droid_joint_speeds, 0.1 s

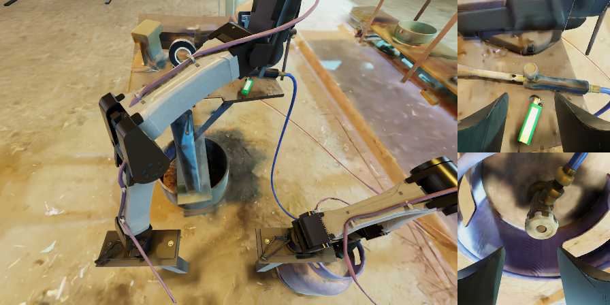R joints -80 133 34 6 0 -113, 4 -453 539, -1 5 -100, 53 -85 -5, 57. L joints -51 116 128 -32 -50 -15, 429 -102 1094, 98 1 -21, 1 -100 -1, 50. Camera -113 -20 1352, 58 -2 -81, -2 -100 1

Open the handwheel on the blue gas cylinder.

[-0.01, -0.92, -0.03, -0.94, -0.02, 0.00, 0.34, 0.00, 0.00, 0.00, 0.00, 0.00, 0.00, 0.41]
